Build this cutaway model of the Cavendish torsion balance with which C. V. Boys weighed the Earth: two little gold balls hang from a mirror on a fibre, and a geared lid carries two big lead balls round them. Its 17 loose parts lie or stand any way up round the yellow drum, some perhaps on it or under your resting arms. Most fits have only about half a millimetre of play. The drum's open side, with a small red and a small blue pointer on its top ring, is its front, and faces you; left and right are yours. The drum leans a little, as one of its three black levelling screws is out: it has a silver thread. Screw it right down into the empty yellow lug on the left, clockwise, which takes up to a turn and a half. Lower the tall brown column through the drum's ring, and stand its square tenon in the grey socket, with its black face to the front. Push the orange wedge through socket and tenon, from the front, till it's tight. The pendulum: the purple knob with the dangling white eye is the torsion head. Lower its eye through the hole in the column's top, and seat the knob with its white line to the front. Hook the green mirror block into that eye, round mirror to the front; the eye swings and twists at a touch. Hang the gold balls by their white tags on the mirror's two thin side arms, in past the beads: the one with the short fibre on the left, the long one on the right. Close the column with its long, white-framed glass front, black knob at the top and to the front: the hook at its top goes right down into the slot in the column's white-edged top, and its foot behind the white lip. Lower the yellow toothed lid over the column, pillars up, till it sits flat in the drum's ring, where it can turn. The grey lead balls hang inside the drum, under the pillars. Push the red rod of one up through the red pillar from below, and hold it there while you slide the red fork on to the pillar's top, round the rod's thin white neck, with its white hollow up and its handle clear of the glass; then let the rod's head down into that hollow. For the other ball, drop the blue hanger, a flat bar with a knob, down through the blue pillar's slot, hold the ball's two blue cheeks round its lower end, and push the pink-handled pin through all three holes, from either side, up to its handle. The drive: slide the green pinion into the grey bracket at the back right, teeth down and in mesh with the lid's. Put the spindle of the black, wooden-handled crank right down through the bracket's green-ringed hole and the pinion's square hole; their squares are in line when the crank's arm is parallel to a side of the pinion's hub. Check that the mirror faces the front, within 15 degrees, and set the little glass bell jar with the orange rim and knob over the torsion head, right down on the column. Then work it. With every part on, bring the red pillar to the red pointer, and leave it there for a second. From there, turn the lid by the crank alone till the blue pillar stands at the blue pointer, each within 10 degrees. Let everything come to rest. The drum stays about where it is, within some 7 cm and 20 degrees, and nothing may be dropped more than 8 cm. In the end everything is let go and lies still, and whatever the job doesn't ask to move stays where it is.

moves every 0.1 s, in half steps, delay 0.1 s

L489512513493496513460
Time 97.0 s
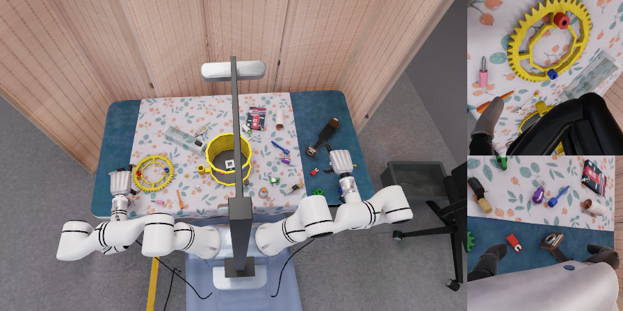C561 R602766390456577547493445583102e624697312 L390771369542577548482455588102e385697293

L479524526483492524460
L478528534481492526469
L476530534481492526484
L479530532481492526495
L483530532481492526500
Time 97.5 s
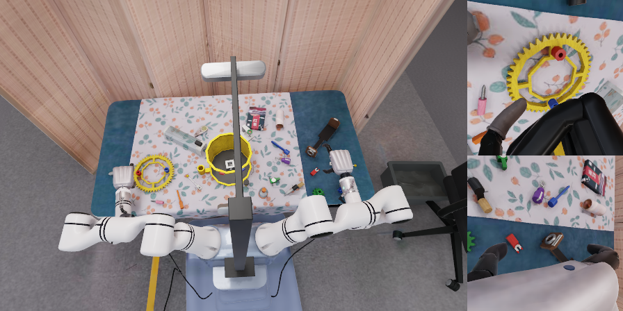C561 R602766390456577547493445583102e624697312 L383778376515592536487466593044e385698300

L483530532481490524500
L483532532481490524500
L481532532481492524500
L480532534481492526500
L480532534481490526500
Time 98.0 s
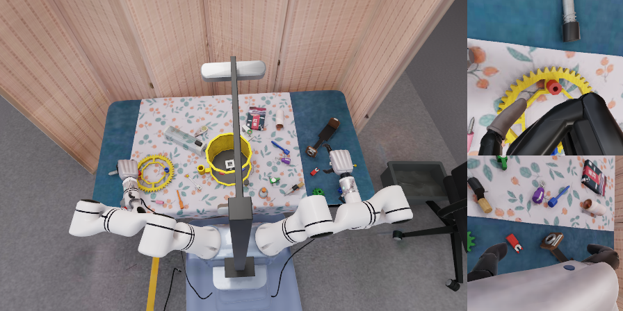C561 R602766390456577547493445583102e624697312 L376786384486597519487479597044e388703312

L484532535481490524500
L481532532481492526500
L483532532481492526500
L485530529483492524500
L491526527488494519500
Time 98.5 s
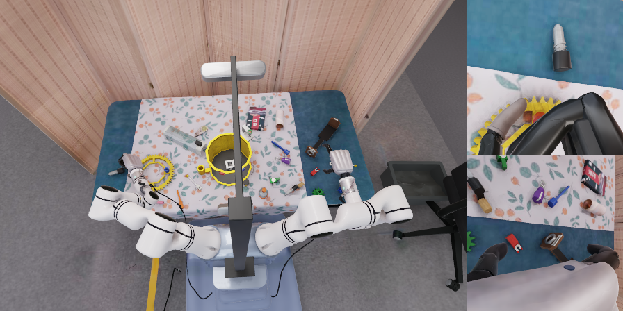C561 R602766390456577547493445583102e624697312 L370793392460592501482492598044e396711325

L492524519488494515500
L499516510493498507500
L499512510495498506500
L493512511493498507500
L499514510493498507500
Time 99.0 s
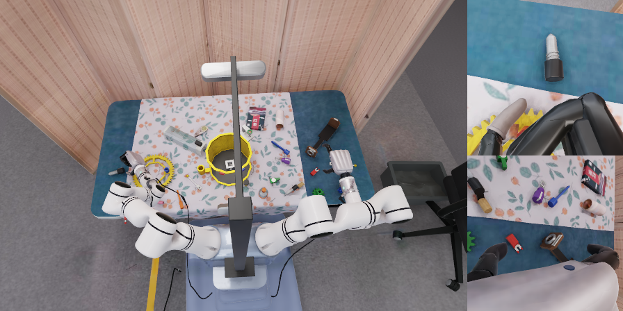C561 R602766390456577547493445583102e624697312 L367796396451587493480496598044e402716330

L497512508493498507500
L497512510493498507500
L497512510493498507500
L501512508496498504500
L502508502
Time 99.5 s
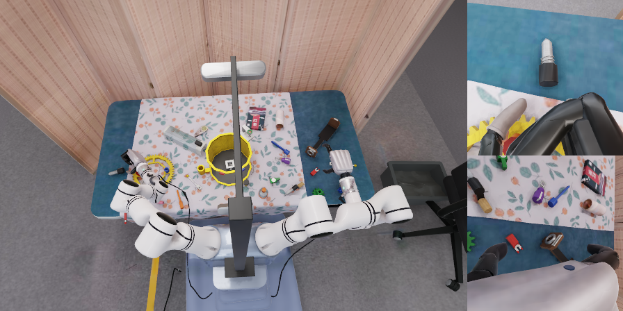C561 R602766390456577547493445583102e624697312 L366799398445583488477500597044e407720333

hold
hold
hold
L482512500
L466522498
L466520496
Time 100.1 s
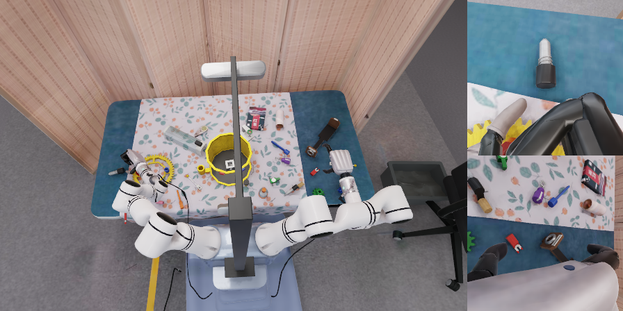C561 R602766390456577547493445583102e624697312 L362800398446583488477499597044e408721333

L478520496
L482518498
L484518496
L488514497
L490512497
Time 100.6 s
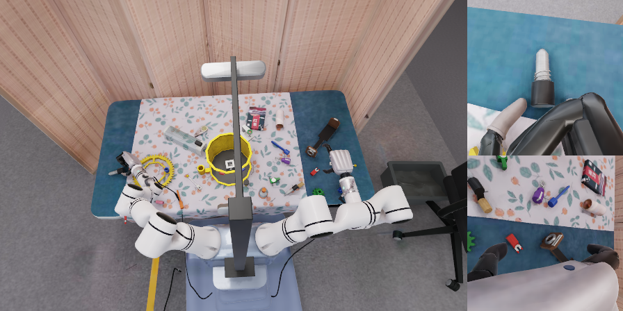C561 R602766390456577547493445583102e624697312 L357805398446583488477500597044e409725331

L492512499
L494514497
L494514497
L494510497
L498506498
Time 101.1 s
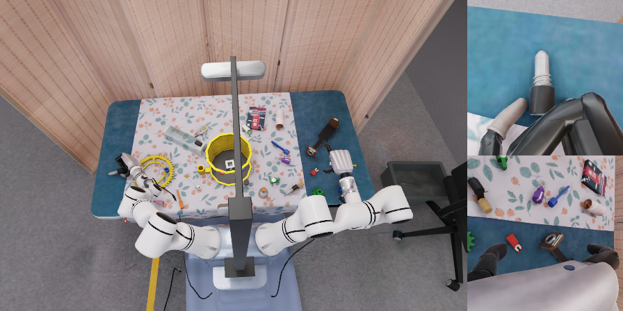C561 R602766390456577547493445583102e624697312 L355807397446583488477500597044e410728330

hold
hold
hold
hold
L500500500498500500460
L500500500498500500460
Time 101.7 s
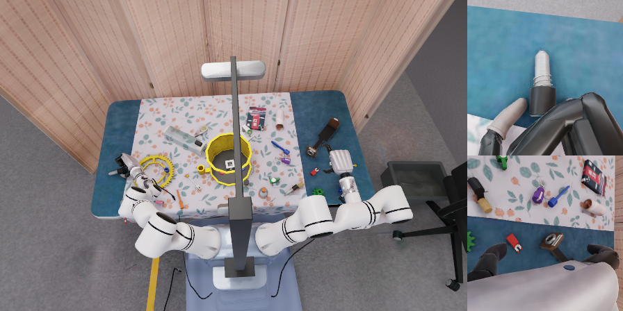C561 R602766390456577547493445583102e624697312 L355808397446583487477500597027e411728330

L500500500500500500478
L500500500500500500478
L500500502500500500478
hold
hold
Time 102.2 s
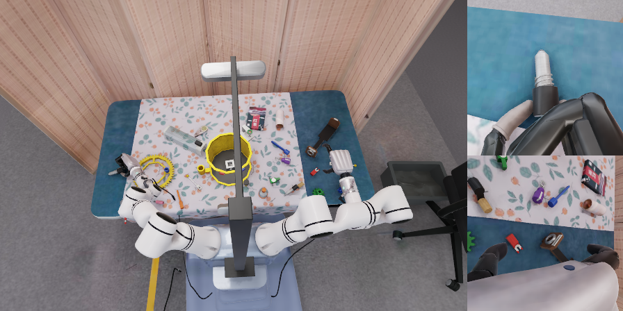C561 R602766390456577547493445583102e624697312 L355808397445583487477501597027e409726330

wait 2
L502476500500500500506
L500452500
L510436503507504493500
L526438505510508485500
L544452503508512479500
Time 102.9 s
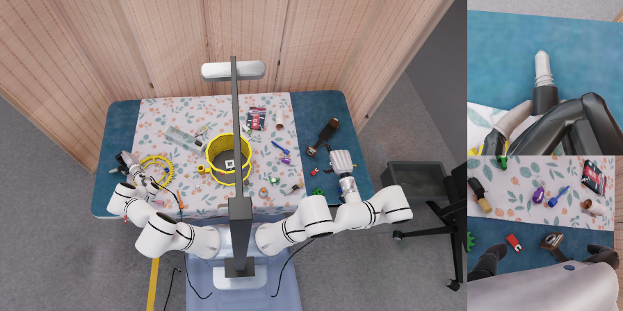C561 R602766390456577547493445583102e624697312 L361799397452587490482501598027e402716330

L552460503509516475500
L528474503506510484500
L530478501504510484500
L556478500505514474500
L538482502504512484500
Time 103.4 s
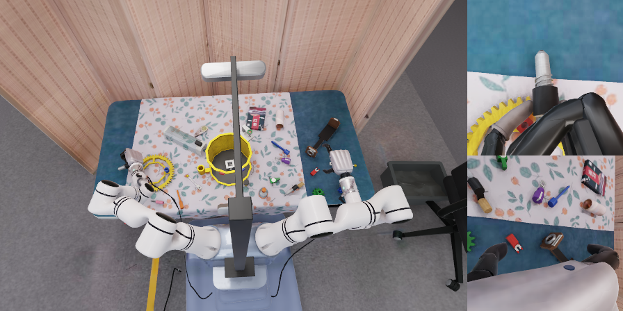C561 R602766390456577547493445583102e624697312 L374793398472596499494499600027e395704326

L536482502502510484500
L557482498500514476500
L544480503502512482500
L540482500502512484500
L558482500500514476500
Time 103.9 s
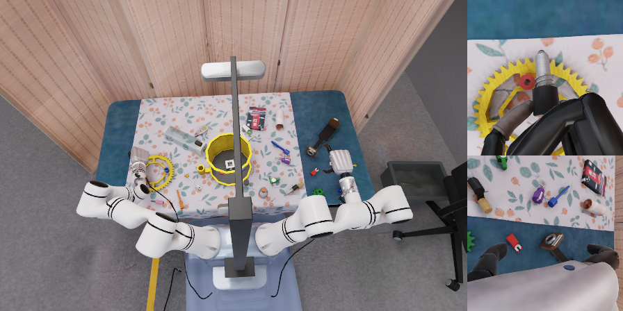C561 R602766390456577547493445583102e624697312 L386790398489599503504498600027e391696322

L548486501500512482500
L546484501500512484500
L561484498499512476500
L552484499498512480500
L550486499498512482500
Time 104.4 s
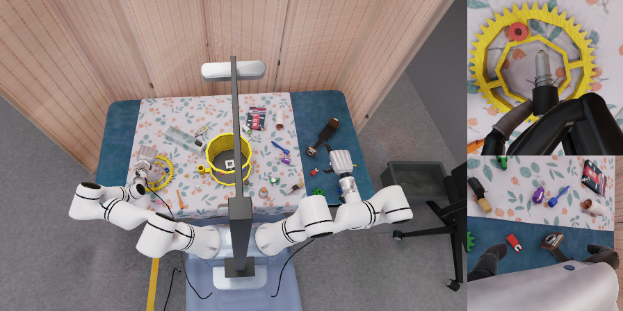C561 R602766390456577547493445583102e624697312 L401786397510599501514497599027e389690319

L561484498498512480500
L554484500498512482500
L552486499496510479500
L559486498494510477500
L554486500496510481500
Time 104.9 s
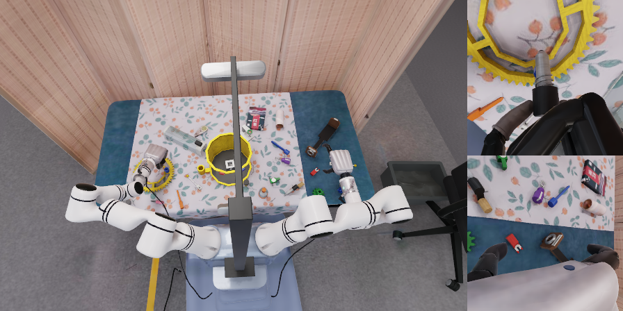C561 R602766390456577547493445583102e624697312 L417783397531595496522497597027e388688316

L554484500496510481500
L562484498494510477500
L554486500496510481500
L555486498494508481500
L561484498492508477500
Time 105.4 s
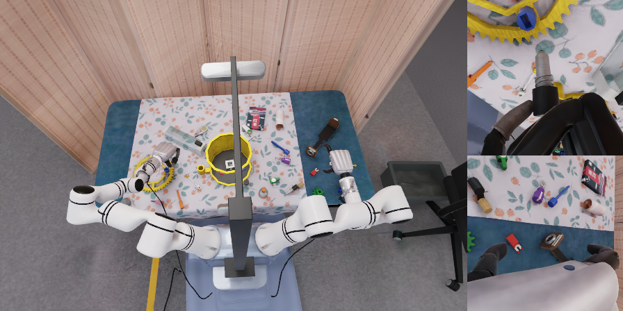C561 R602766390456577547493445583102e624697312 L433780396549586487529497596027e388690315

L554486502494508481500
L552488499494508483500
L562482498492506477500
L552484499496506481500
L546490501495506485500
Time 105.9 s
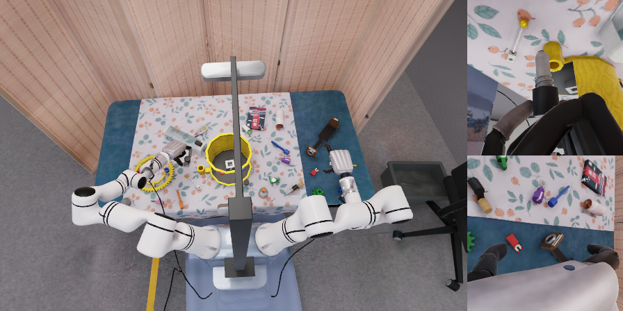C561 R602766390456577547493445583102e624697312 L448776396566572478533498594027e388693316

L544492503495504485500
L542488504497504486500
L532490503497502488500
L520494502501502494500
L510504503
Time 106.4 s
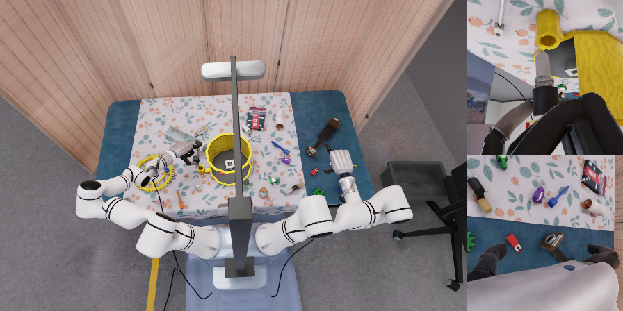C561 R602766390456577547493445583102e624697312 L457775395572564474534500594027e390693321

L504510502
L502512502
L504510502
L504510502
L504508502
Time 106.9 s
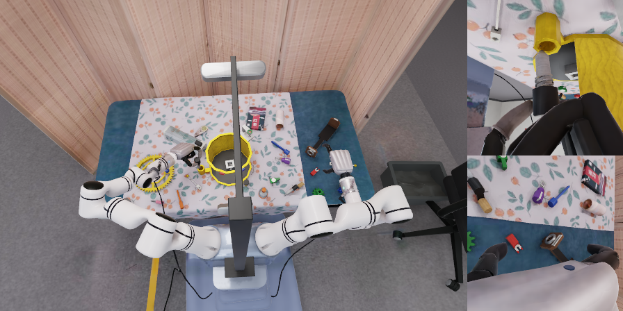C561 R602766390456577547493445583102e624697312 L457779395573563474534500594027e391696322

L502506502
hold
L502498504
L502496504
L502496502
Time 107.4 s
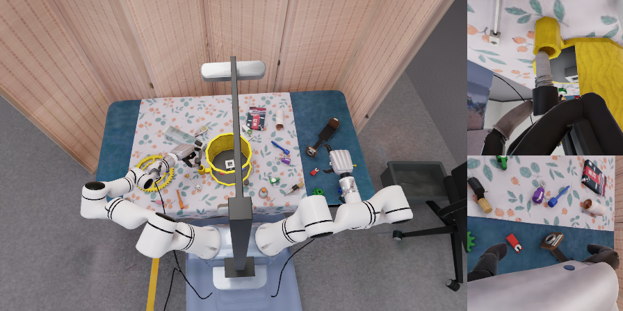C561 R602766390456577547493445583102e624697312 L457780395573564474534500594027e391697322

L502494502
L502494502
L502494502
L502494502
L502494502
L502496502
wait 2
